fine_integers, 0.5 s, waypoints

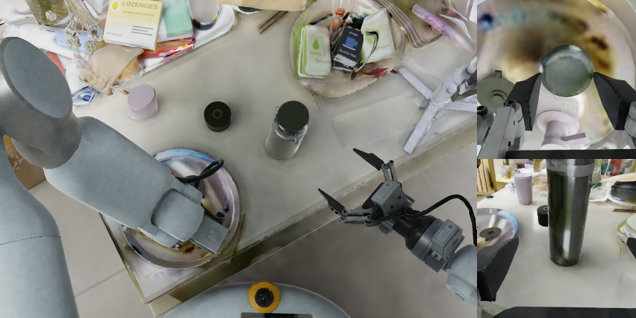R 364 -117 145, 62 74 -26, 77 -64 0, 97. L 261 159 39, 0 1 -100, -89 47 0, 51. Camera 150 53 1243, 20 1 -98, 3 -100 0
36387,-11704,14475,-19527,-9063,-14914,9732,26132,15871,3854,-16228,26861,109,5112

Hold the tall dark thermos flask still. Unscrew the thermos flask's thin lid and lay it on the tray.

36393,-11756,14456,-19646,-8969,-14901,9829,25842,15928,2755,-16194,26906,86,6568
